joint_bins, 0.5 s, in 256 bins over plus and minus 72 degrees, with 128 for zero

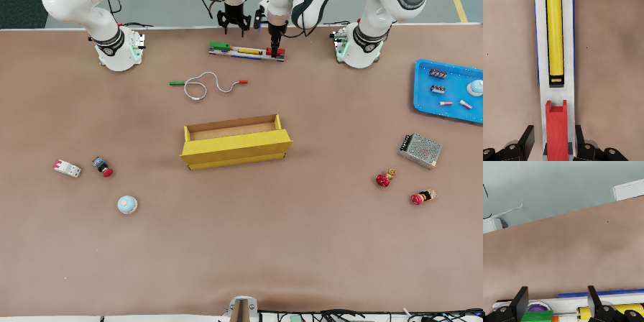R joints 46 27 51 -131 -36 142 -43, -92 -17 59, -1 -1 -100, 21 98 -1, 71. L joints -75 2 -17 -161 5 161 4, -9 156 43, -1 2 -100, -99 16 1, 50. Camera 875 20 1044, -35 -1 -94, 0 100 -1

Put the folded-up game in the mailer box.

132 124 121 132 138 127 170 200 137 115 144 135 130 108 127 141
